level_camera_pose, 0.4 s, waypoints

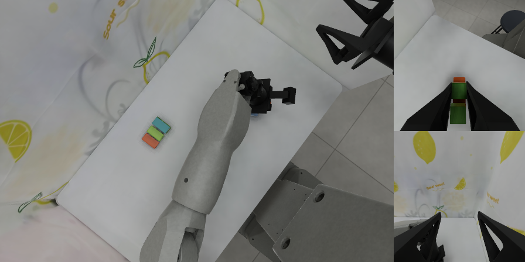R 253 403 242, -79 11 60, 60 0 80, 74. L 230 741 142, 57 82 -8, -13 0 -99, 28. Camera 839, 0 100 7, 100 0 0
R563601310421511560560500580074 L557685286557582492487500401028

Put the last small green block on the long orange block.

R563601310421511560560500580075 L558686286557582492486500401000
